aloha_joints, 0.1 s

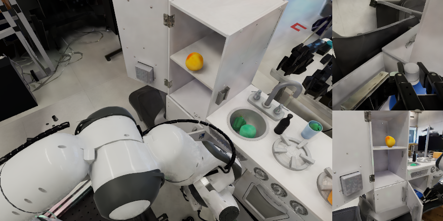R joints -8 62 -6 -97 81 128 -76, 622 0 46, 26 70 -67, -4 70 71, 26. Camera 299 -251 987, 31 51 -80, 86 -52 0
[-0.148, 1.075, -0.098, -1.695, 1.405, 2.234, -1.320, 0.29]

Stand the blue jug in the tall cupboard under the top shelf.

[-0.160, 1.042, -0.089, -1.738, 1.441, 2.231, -1.372, 0.01]
